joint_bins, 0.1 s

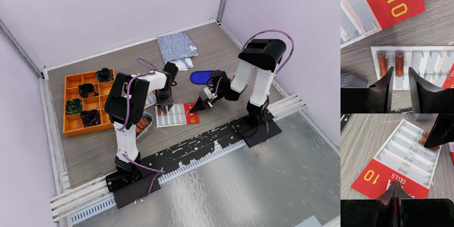R joints 27 100 10 55 -62 -48, 165 -65 21, -7 96 -27, 96 14 25, 0. L joints -49 106 67 -37 -8 -30, 237 48 28, 24 -9 -97, -30 -95 2, 23. Camera -265 248 873, 47 -21 -86, -42 -91 0

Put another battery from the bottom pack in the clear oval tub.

128 128 128 128 128 128 0 128 129 127 129 128 128 65
